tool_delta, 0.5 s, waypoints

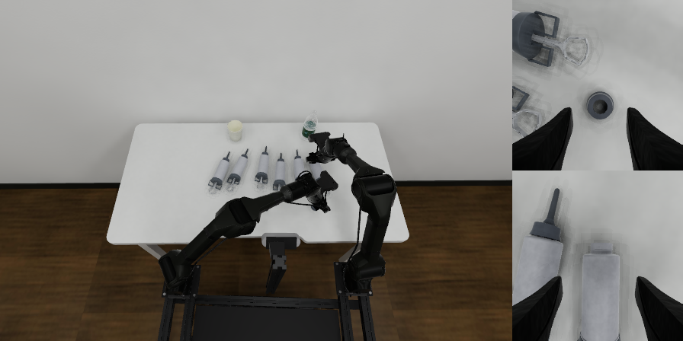R 266 1001 625, -7 95 31, 98 0 22, 60. L 247 1008 444, 34 93 16, 49 -3 -87, 47. Camera 1079, 0 87 50, 100 0 0

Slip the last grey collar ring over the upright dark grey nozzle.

R500500500500500500501 L483499543500501500501
